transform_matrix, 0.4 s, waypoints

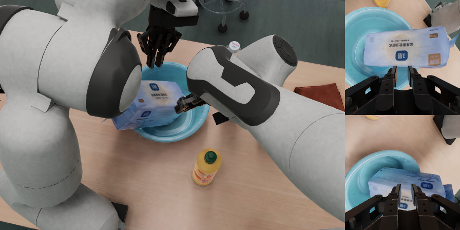R 308 59 216, -10 54 -84, -60 64 48, 20. L 431 164 207, -57 8 -82, -58 67 46, 20. Camera -59 11 1061, 37 8 -92, 21 -98 0
right matrix: -0.798 -0.595 -0.096 0.308 -0.546 0.645 0.535 0.059 -0.257 0.479 -0.839 0.216; gripper: 0.020
left matrix: -0.587 -0.576 -0.569 0.431 -0.736 0.673 0.077 0.164 0.339 0.464 -0.819 0.207; gripper: 0.020

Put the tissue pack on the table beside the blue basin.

right matrix: -0.826 -0.556 -0.088 0.318 -0.501 0.655 0.565 0.080 -0.256 0.511 -0.820 0.187
left matrix: -0.607 -0.549 -0.575 0.431 -0.736 0.661 0.146 0.177 0.300 0.512 -0.805 0.181
